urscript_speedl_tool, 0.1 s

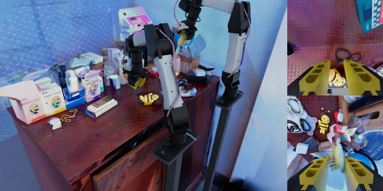R 238 316 1230, -22 93 28, -51 -36 79, 30. L -34 506 980, 0 100 -1, 71 1 70, 31. Camera 564, 0 50 87, 100 0 0

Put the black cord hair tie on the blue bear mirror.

speedl(in_tool([-0.012, 0.031, 0.106, 0.36, -0.01, -0.08]), a=5) # right
rq_move(202) # right
speedl(in_tool([-0.003, 0.001, 0.093, -0.03, 0.04, -0.07]), a=5) # left
rq_move(175) # left
